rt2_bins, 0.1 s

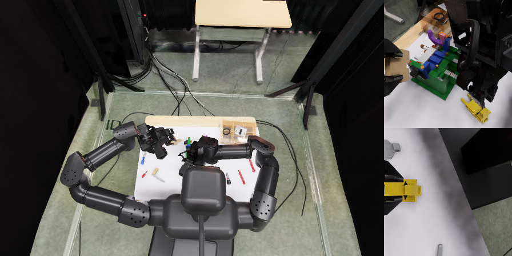R 252 57 105, -33 15 -93, 40 91 0, 16. L 390 148 255, 20 -56 -81, -40 70 -59, 23. Camera -88 36 1337, 46 1 -89, 3 -100 1

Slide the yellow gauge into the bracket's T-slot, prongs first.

0 124 130 118 128 128 128 168 128 128 128 128 128 128 255
